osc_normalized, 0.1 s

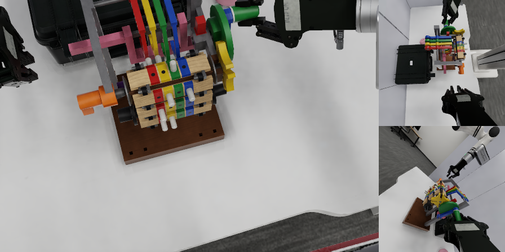R 434 -101 257, 44 82 -37, 64 0 77, 20. L 420 182 284, 2 -17 -99, -100 -1 -2, 18. Camera 110 69 822, 32 -9 -94, -27 -96 0

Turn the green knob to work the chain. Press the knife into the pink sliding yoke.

[0.015, 0.002, -0.015, 0.000, 0.000, 0.000, 0.77, 0.000, 0.000, 0.000, 0.000, 0.000, 0.000, 0.46]
